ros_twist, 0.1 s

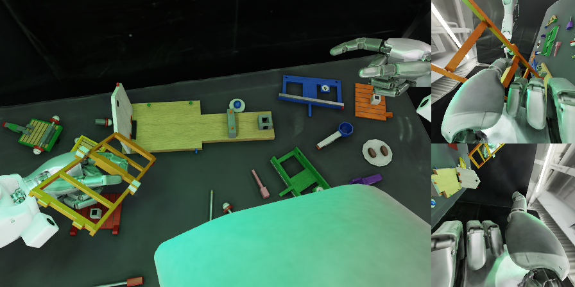R 480 -247 313, -7 99 -13, -83 1 56, 95, tips -61 -42 198, -63 -158 198, -25 -78 97, -5 -81 91, 14 -86 82. L 379 195 240, -30 -95 4, 65 -23 -72, 14, tips -43 82 193, -43 105 193, -27 76 99, -5 78 94, 13 84 84. Camera 159 60 799, 41 -7 -91, -17 -98 0

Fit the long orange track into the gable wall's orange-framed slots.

right_twist: {linear: {x: 0.000, y: 0.000, z: 0.000}, angular: {x: 0.00, y: 0.00, z: 0.00}}
right_gripper: {position: 0.095}
right_thumb: {thumb_x: 0.000, thumb_y: 0.000, thumb_z: 0.000}
right_index: {index_x: 0.000, index_y: 0.000, index_z: 0.000}
right_middle: {middle_x: 0.000, middle_y: 0.000, middle_z: 0.000}
right_ring: {ring_x: 0.000, ring_y: 0.000, ring_z: 0.000}
right_little: {little_x: 0.000, little_y: 0.000, little_z: 0.000}
left_twist: {linear: {x: 0.010, y: -0.022, z: -0.009}, angular: {x: -0.05, y: 0.14, z: 0.10}}
left_gripper: {position: 0.000}
left_thumb: {thumb_x: 0.000, thumb_y: 0.000, thumb_z: 0.000}
left_index: {index_x: 0.000, index_y: 0.000, index_z: 0.000}
left_middle: {middle_x: 0.000, middle_y: 0.000, middle_z: 0.000}
left_ring: {ring_x: 0.000, ring_y: 0.000, ring_z: 0.000}
left_little: {little_x: 0.000, little_y: 0.000, little_z: 0.000}
